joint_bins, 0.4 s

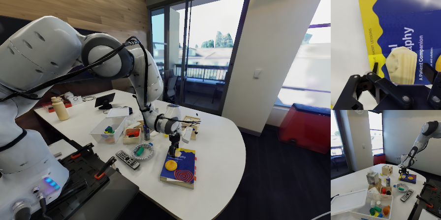R joints -43 54 10 -106 -34 159 -105, 520 -307 50, 1 -7 -100, -99 -15 0, 86. Camera -7 -537 643, 78 45 -43, 50 -87 -1

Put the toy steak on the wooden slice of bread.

126 112 132 116 131 123 129 252
